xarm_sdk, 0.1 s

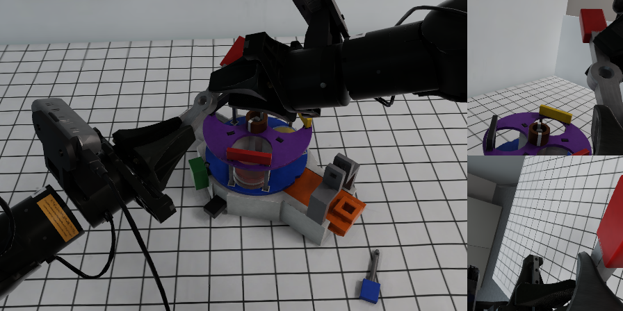R 357 58 283, 33 86 -39, 28 -49 -83, 33. L 319 109 255, 67 -74 5, -74 -66 11, 12. Camera 17 48 581, 64 1 -77, -1 -100 -2
right.set_servo_cartesian([357.5, 57.9, 282.7, -115.3, -23.8, -10.3])
right.set_gripper_position(279)
left.set_servo_cartesian([318.8, 109.0, 255.1, 65.2, -82.7, 66.4])
left.set_gripper_position(102)

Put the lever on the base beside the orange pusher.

right.set_servo_cartesian([361.4, 64.4, 286.5, -114.3, -24.0, -11.0])
right.set_gripper_position(271)
left.set_servo_cartesian([318.9, 109.1, 255.1, 65.2, -82.8, 66.5])
left.set_gripper_position(0)
